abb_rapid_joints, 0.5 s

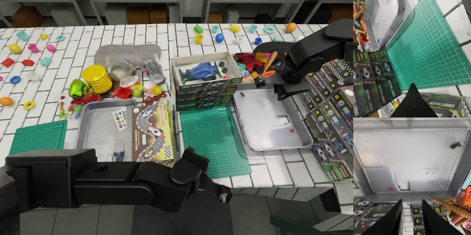R joints -77 49 102 -79 -50 53 58, 550 -328 145, 3 -17 -99, 100 5 2, 28. L joints 28 -24 -88 120 -18 -22 -66, 341 -48 112, 55 -47 -69, -63 31 -71, 0. Torso joints 12. Base. Camera 220 23 580, 49 0 -87, 0 -100 -1
T_ROB_R: MoveAbsJ [-76.8,48.6,101.6,-79.3,-49.6,52.7,58.5], vmax, fine, tool0;
T_ROB_R: g_MoveTo 28.1;
T_ROB_L: MoveAbsJ [27.9,-23.6,-87.8,119.5,-17.9,-21.9,-65.6], vmax, fine, tool0;
T_ROB_L: g_MoveTo 0.0;
Set_torso [11.9];
Set_base [0.0,0.0,0.0];

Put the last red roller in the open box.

T_ROB_R: MoveAbsJ [-73.3,52.6,102.3,-80.1,-41.6,52.7,53.6], vmax, fine, tool0;
T_ROB_R: g_MoveTo 28.6;
Set_base [0.0,0.0,-0.1];
